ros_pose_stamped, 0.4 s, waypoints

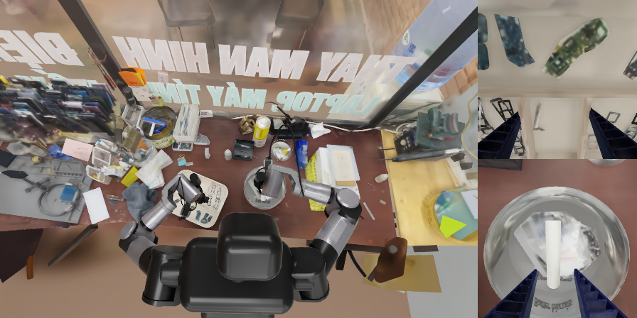R 357 -136 122, 25 0 -97, 0 -100 0, 46. L 302 213 24, -1 0 -100, 33 94 0, 81. Camera 68 7 1322, 33 -1 -94, 2 -100 1
right_pose: {position: {x: 0.3570, y: -0.1358, z: 0.1216}, orientation: {x: 0.992, y: 0.000, z: 0.125, w: 0.001}}
right_gripper: {position: 0.0462}
left_pose: {position: {x: 0.3022, y: 0.2125, z: 0.0243}, orientation: {x: -0.168, y: -0.986, z: -0.001, w: 0.004}}
left_gripper: {position: 0.0810}

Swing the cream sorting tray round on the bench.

right_pose: {position: {x: 0.3568, y: -0.1359, z: 0.1214}, orientation: {x: 0.992, y: -0.001, z: 0.126, w: 0.001}}
right_gripper: {position: 0.0464}
left_pose: {position: {x: 0.3048, y: 0.2123, z: 0.0255}, orientation: {x: -0.150, y: -0.989, z: 0.001, w: 0.000}}
left_gripper: {position: 0.1003}
